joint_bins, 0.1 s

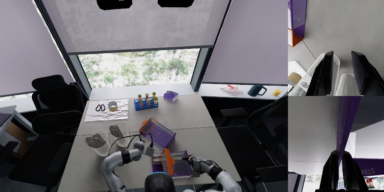R joints -82 -103 86 -26 -55 -33 29, 256 -237 78, 46 2 -89, -2 100 1, 5. L joints -111 55 -87 -18 -14 55 -70, 305 86 142, 27 3 -96, -90 36 -24, 24. Camera -48 46 1020, 69 -1 -72, -4 -100 -3

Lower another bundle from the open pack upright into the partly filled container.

128 128 128 128 128 128 128 0 138 122 138 131 119 137 134 79
